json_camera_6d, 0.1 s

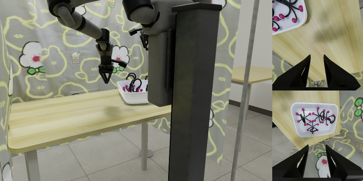R 60 -259 1262, -6 89 45, -21 -45 87, 50. L -156 -54 1130, 0 95 31, -2 31 -95, 39. Camera 392, 0 -97 -25
{"right": {"position": [0.060, -0.259, 1.262], "rotation": [-0.976, 0.039, -0.214, -0.208, -0.452, 0.867], "gripper": 0.050}, "left": {"position": [-0.156, -0.054, 1.130], "rotation": [1.000, 0.006, -0.022, -0.023, 0.311, -0.950], "gripper": 0.039}}

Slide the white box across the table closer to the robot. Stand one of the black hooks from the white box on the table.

{"right": {"position": [0.060, -0.238, 1.270], "rotation": [-0.908, 0.160, -0.387, -0.417, -0.433, 0.799], "gripper": 0.052}, "left": {"position": [-0.145, -0.058, 1.165], "rotation": [0.966, 0.092, -0.240, -0.257, 0.322, -0.911], "gripper": 0.040}}
